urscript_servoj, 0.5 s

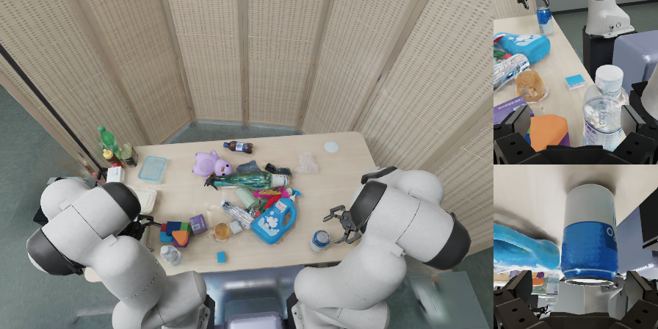R joints -25 9 -15 -144 30 99 -34, 269 -328 119, -23 80 -56, -95 -30 -3, 85. L joints 22 14 28 -138 -30 84 129, 243 361 153, -18 -90 -39, -98 21 -5, 85. Camera -85 -1 1151, 55 0 -83, -2 -100 -2
servoj([-0.4384, 0.1575, -0.2552, -2.5059, 0.5229, 1.7287, -0.5849]) # right
rq_move(0) # right
servoj([0.3848, 0.2399, 0.4847, -2.4122, -0.5241, 1.4668, 2.2465]) # left
rq_move(1) # left

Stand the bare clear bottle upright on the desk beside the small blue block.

servoj([-0.4568, 0.1469, -0.2762, -2.4464, 0.4543, 1.6311, -0.5497]) # right
servoj([0.3045, 0.1324, 0.4277, -2.3302, -0.4945, 1.4679, 2.0963]) # left
